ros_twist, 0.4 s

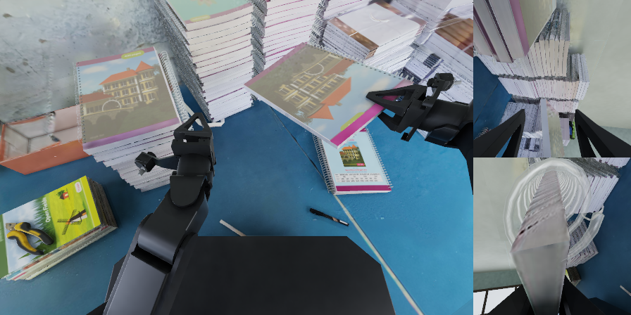R 530 -251 471, 62 74 -24, -6 -26 -96, 18. L 489 102 433, 99 0 -12, 12 0 99, 54. Base. Camera 218 27 784, 49 0 -87, 0 -100 0

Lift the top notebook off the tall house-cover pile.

right_twist: {linear: {x: 0.010, y: -0.001, z: 0.014}, angular: {x: 0.03, y: -0.02, z: 0.00}}
right_gripper: {position: 0.000}
left_twist: {linear: {x: 0.012, y: 0.011, z: -0.017}, angular: {x: 0.00, y: 0.05, z: 0.05}}
left_gripper: {position: 0.055}
cmd_vel: {linear: {x: 0.000, y: 0.000}, angular: {z: 0.000}}
